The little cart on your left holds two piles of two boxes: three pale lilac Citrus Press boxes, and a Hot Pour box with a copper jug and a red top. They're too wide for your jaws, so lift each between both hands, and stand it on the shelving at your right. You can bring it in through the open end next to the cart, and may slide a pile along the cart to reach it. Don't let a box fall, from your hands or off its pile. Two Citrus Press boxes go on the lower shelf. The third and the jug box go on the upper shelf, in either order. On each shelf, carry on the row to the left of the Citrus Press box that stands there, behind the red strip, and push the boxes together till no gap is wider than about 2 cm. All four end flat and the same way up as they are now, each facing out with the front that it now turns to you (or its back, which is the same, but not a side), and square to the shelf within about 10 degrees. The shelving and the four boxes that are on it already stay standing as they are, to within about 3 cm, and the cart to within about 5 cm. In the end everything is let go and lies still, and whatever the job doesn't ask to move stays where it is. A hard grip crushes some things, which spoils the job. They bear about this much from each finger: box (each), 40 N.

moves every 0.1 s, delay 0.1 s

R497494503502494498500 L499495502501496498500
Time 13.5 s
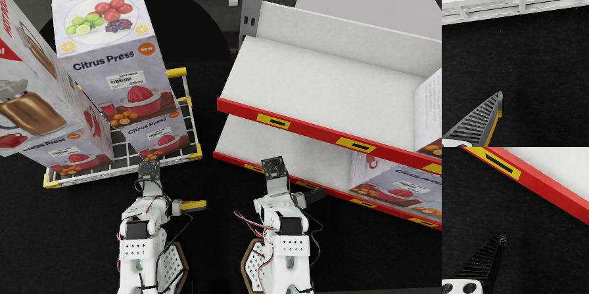C565 R531636283501587550597488520111 L472638281497587549600502503110

R494488505504489496500 L498489504502492496500
R487476507506479493494 L495478509507483492494
R483469508507471491494 L493471513510477489494
R480466505506468489484 L491466516514476488484
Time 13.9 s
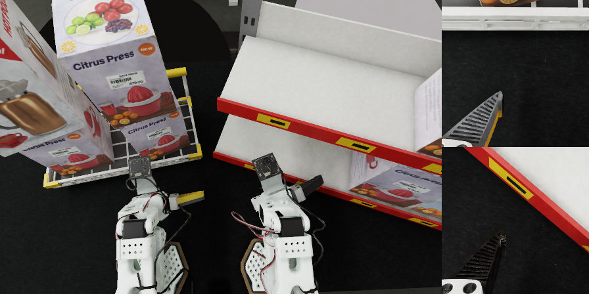C565 R528628286495582557590479539108 L470633284495584553598494519108

R479467501504467489488 L491465516516476487487
R478466499505467489481 L490462515519476486480
R478466498506468489487 L489461513521478486487
R478465498507468489480 L489460511523479486481
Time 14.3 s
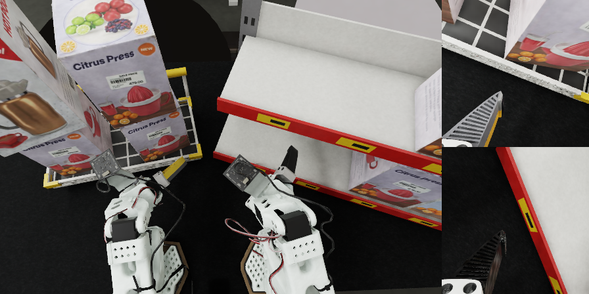C565 R519614287482579559558460571088 L467618290489571569583469546087

R478465498508468489486 L489460509524480485487
R477463500511470490480 L489458507525481484480
R476463502512471491486 L489457505526483483486
R476462507514474492490 L488456504527484482490
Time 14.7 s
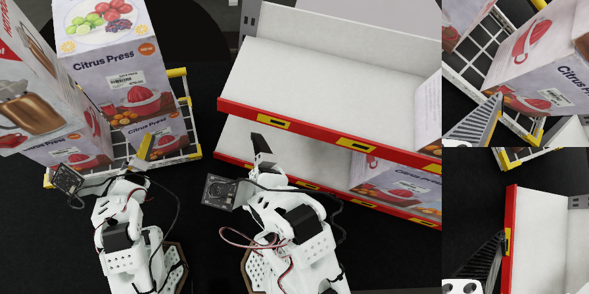C565 R510598287467573560516442580065 L462602293480548586558436550065

R475461512516477493500 L488457503526485482500
R474462522516483495500 L488458502527487481500
R473464530517487496500 L487458501527489480500
R474468537518491497500 L486460502526491481500
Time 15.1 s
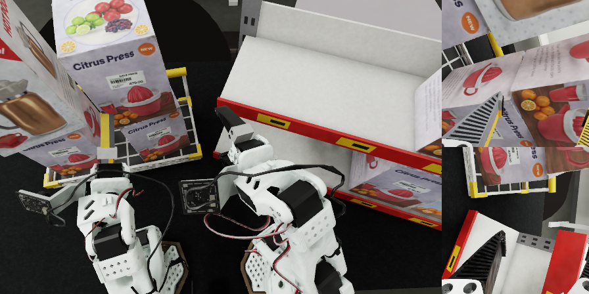C565 R500581293455562565488424564059 L457584295470519594528408528059

R475471541518494499500 L486462503525493482500
R482481533513497499500 L490473503518496487500
R489489523509498499500 L493483502511498491500
R496495512505500500500 L496492501505499495500
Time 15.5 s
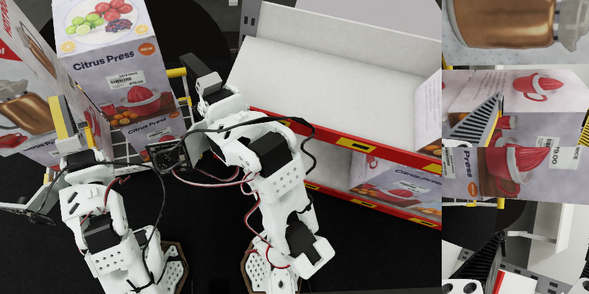C565 R491570306450547572482412544059 L453571296464498593506400500059

R500500506 L499496500
R501502503
R501502502 L500498500
R501502502
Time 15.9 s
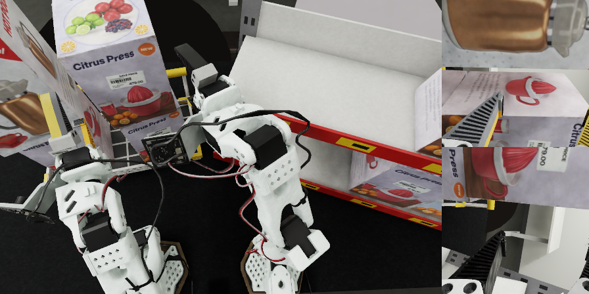C565 R490569307449545574482411541059 L452570296463497593504400498059

R501502503
R501501502
hold
hold
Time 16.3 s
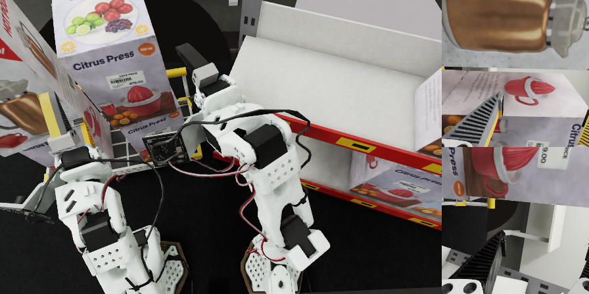C565 R491569308450545574482411542059 L452570296463496593503400497059

hold
R497494505505500503500 L499500502
R493489509510499505500 L498499503
R489487518517499507500 L496498506
R485486527521500508500 L495497509
R485497528519500506500 L496499516
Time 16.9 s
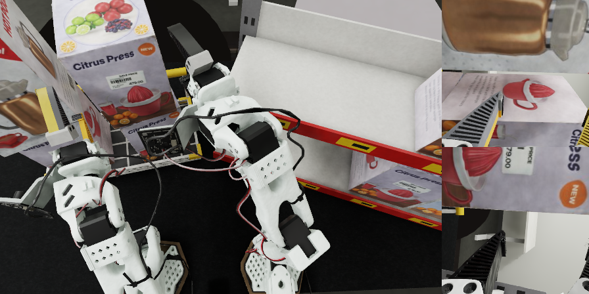C565 R487563313446523581491403522059 L451569298463496593503400497059

R485509527516500504500 L496500521500502499500
R489518516509500501500 L495502525499502500500
R493521507 L495502527500502501500
R494513500500498499500 L502502519500504501500
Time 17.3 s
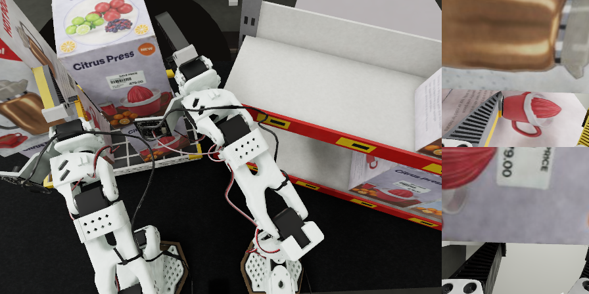C565 R482567322445505583497400503059 L448569306463496593502400497059

R493506497 L507501510500505501500
R486501492501495500500 L516499506500508502500
R480499488500492500500 L524501506499511502500
R481499488500493500500 L523500504499510502500
